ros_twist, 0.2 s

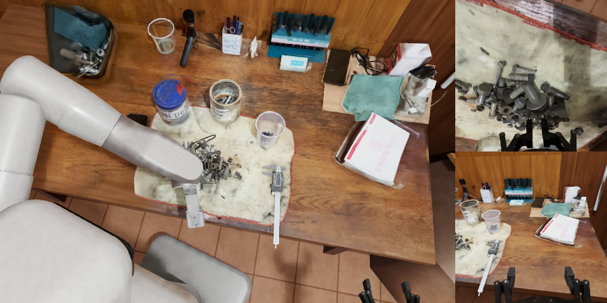R 252 -440 250, 90 35 -27, 36 -93 -2, 70. L 384 71 64, 32 14 -94, -53 85 -6, 12. Camera 118 -151 949, 36 16 -92, 41 -91 0

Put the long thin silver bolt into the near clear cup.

right_twist: {linear: {x: 0.000, y: 0.000, z: 0.000}, angular: {x: 0.00, y: 0.00, z: 0.00}}
right_gripper: {position: 0.070}
left_twist: {linear: {x: -0.036, y: -0.190, z: 0.009}, angular: {x: 0.27, y: -0.31, z: -1.07}}
left_gripper: {position: 0.012}
